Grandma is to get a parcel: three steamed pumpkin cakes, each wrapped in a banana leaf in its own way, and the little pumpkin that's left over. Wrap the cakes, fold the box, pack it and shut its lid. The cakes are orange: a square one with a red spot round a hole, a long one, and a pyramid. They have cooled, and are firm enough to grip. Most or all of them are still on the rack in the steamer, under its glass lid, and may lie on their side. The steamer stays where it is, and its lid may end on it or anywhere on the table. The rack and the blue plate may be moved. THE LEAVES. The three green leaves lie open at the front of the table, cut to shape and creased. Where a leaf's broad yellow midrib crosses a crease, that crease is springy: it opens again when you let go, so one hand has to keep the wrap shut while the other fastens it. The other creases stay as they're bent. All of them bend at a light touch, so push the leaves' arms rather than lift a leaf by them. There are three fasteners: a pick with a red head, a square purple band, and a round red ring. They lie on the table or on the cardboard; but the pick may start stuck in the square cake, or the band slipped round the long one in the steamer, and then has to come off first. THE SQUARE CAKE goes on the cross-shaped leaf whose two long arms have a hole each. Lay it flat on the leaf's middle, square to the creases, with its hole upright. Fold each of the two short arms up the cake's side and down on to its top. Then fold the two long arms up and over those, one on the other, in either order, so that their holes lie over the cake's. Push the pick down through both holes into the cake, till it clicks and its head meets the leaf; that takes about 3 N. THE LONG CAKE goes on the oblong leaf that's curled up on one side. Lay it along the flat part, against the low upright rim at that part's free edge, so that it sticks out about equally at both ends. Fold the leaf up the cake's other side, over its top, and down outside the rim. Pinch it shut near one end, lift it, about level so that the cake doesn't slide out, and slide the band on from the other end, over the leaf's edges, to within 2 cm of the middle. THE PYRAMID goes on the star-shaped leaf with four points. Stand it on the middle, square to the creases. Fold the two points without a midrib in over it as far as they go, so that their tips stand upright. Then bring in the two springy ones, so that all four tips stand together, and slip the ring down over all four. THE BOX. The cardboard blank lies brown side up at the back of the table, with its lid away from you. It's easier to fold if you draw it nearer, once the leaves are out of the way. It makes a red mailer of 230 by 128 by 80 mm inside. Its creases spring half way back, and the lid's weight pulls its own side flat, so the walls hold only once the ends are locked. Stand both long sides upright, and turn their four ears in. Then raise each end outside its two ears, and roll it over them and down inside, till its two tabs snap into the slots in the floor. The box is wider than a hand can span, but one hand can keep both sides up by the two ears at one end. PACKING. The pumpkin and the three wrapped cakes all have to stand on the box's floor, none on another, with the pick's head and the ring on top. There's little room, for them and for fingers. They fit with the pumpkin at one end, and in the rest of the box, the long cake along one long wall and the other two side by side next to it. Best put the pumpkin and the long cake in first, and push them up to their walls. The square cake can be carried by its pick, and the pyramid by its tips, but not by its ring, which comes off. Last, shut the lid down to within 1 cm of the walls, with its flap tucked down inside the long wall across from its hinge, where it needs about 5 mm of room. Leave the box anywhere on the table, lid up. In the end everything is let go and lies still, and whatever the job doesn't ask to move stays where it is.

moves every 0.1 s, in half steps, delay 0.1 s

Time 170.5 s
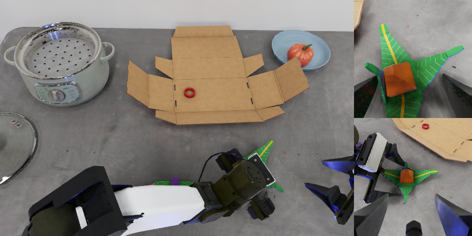C555 R575633310445564554570499572064 L554666324553563557555526420086

L497508503500486500500
L494500506490488491490
L495492510480484479490
L493488515472482474477
L489486517472482474482
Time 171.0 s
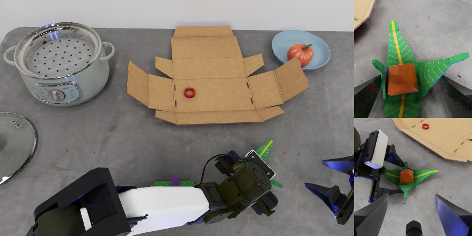C555 R575633310445564554570499572064 L553665326550564558567513427069

L488492515481488483470
L489498510490494491478
L491502510494496496488
L494502506
L496502506
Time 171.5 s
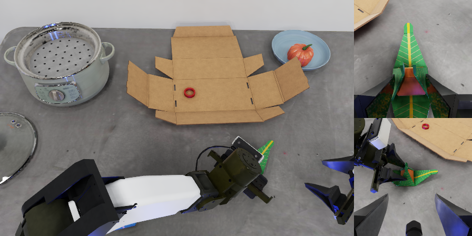C555 R575633310445564554570499572064 L551664329553565555571501430040

L497502503
L497502503500498500517
L497502503500498500517
L497502503500498500510
hold
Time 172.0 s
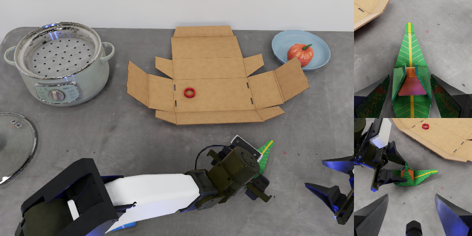C555 R575633310445564554570499572064 L551664329553565554571501430055

hold
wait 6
L487478486
R500500500 L473456471
L475452471
R487516505503510497500 L471456495498500501500
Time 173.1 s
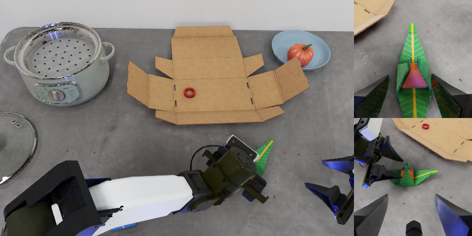C555 R575633310445564554570499572064 L548659326553564555572500431056

R473532507506518494500 L459464521496498506500
R478532510504522492500 L459468529497498503500
R484530514504526492496 L465474540497498503500
R482534515504526492500 L468480547496500506500
R482534515504528492500 L462480556496498506500
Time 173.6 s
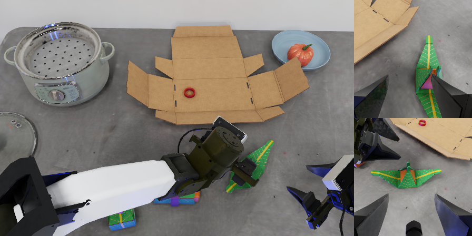C555 R568640310454565561575493565062 L540649333550565556575499434056

R494520513502522495500 L475490532
R494518513505522496500 L479490531
R484526514506522494500 L476486540495502504500
R479532514506526492500 L466480561
R481530517508530493495 L462492562496498506500
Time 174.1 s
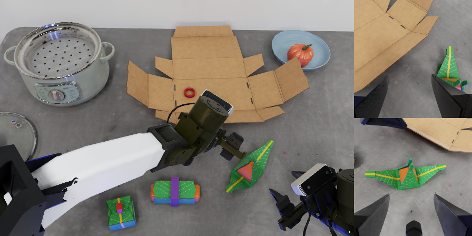C555 R562648311466566567582487555061 L532644346548567557577499436056

R483530517508532493495 L465502557494500506500
R483528517510530492500 L467504558494500506500
R495512515509522497500 L468510560493498505500
R505500513507516502500 L468518560493498505500
R505494509505508502500 L468522560493498505500
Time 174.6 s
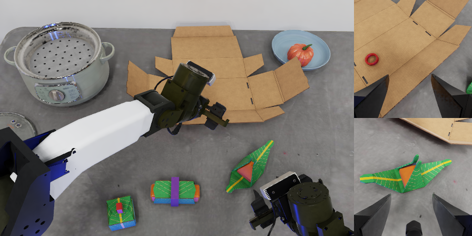C555 R557655313481566573588479542056 L523643362543570557580500440056

R506498504 L472528559494500506500
R506498504 L473534556494500506500
R504498505 L477536550493500505500
R504498505 L485526531
R504498505 L490522525496500501500
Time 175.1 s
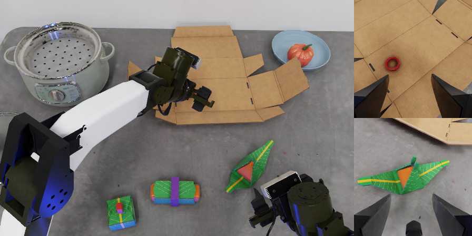C555 R557655313481565573589480541056 L516649377538573557583500444056

R503498503 L493520523
R503498503 L490522525497500503500
R505498502 L490520520
R506498504 L494516513
R506498504 L497516510
